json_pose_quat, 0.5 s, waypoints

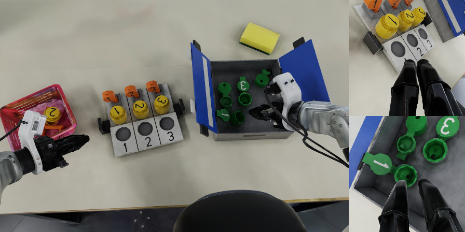R 353 -154 75, 46 51 -72, 41 -85 -33, 16. L 287 246 118, 52 -71 -48, -41 -70 58, 0. Camera 76 54 682, 41 -2 -91, -4 -100 0
{"right": {"position": [0.353, -0.154, 0.075], "rotation": [0.231, -0.916, -0.153, -0.291], "gripper": 0.016}, "left": {"position": [0.287, 0.246, 0.118], "rotation": [0.377, 0.855, -0.091, 0.343], "gripper": 0.000}}

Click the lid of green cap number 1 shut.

{"right": {"position": [0.363, -0.153, 0.056], "rotation": [0.293, -0.929, -0.065, -0.216], "gripper": 0.017}, "left": {"rotation": [0.377, 0.856, -0.091, 0.343]}}
